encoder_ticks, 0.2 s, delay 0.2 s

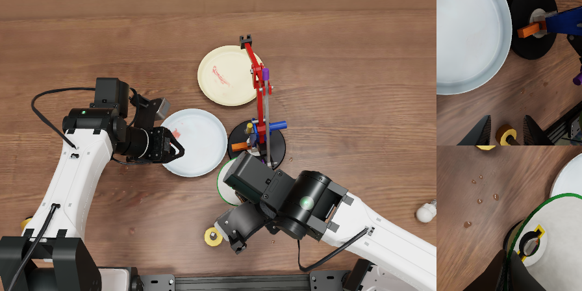R joints 55 77 69 -66 4 -74, 170 -23 193, 22 18 -96, 74 61 29, 4. L joints -3 89 65 -59 36 2, 283 136 158, 7 -60 -80, -15 -80 59, 25. Camera 36 40 917, 32 1 -95, -2 -100 -1
2677,2929,2828,1302,2092,1205,4,2012,3055,2783,1376,2461,2075,25

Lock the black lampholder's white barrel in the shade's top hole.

2677,2929,2828,1302,2092,1205,0,2057,3188,2797,1460,2211,1877,26
